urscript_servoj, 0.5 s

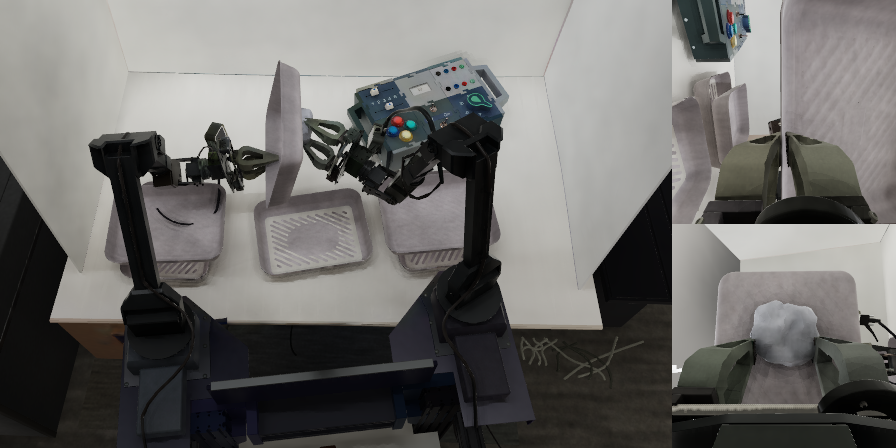R joints 25 16 53 154 83 -74, 356 -17 272, 61 77 22, 2 26 -97, 50. L joints -2 34 29 -93 93 63, 352 58 192, -1 -100 6, -1 6 100, 2. Camera -425 15 1233, 50 -6 -86, -12 -99 0
servoj([0.4356, 0.2781, 0.9326, 2.6905, 1.4540, -1.2901]) # right
rq_move(68) # right
servoj([-0.0310, 0.5877, 0.5101, -1.6268, 1.6193, 1.0975]) # left
rq_move(248) # left

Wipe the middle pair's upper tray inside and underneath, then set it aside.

servoj([0.6169, 0.2037, 1.1319, 2.8523, 1.5323, -1.3791]) # right
rq_move(143) # right
servoj([-0.0264, 0.5877, 0.5101, -1.6273, 1.6187, 1.0951]) # left
rq_move(255) # left
